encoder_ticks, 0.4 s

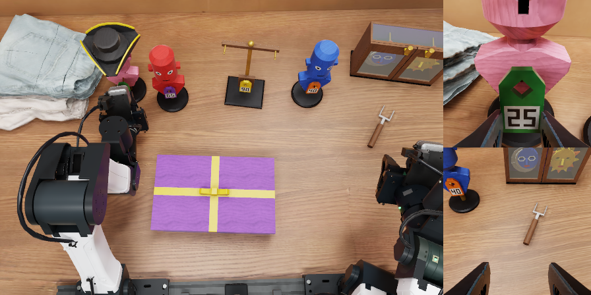R joints -25 35 32 -33 -13 -9, 237 -315 204, 82 -13 -56, -16 -99 0, 41. L joints -1 117 33 68 -7 -2, 459 258 74, 96 10 -27, 11 -99 1, 27. Camera 34 33 899, 33 -1 -94, -2 -100 0
1769,2442,2417,1670,1899,1950,41,2037,3379,2429,2820,1968,2022,27

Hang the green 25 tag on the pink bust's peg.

1769,2442,2417,1670,1899,1950,42,2041,3383,2430,2820,1974,2022,21
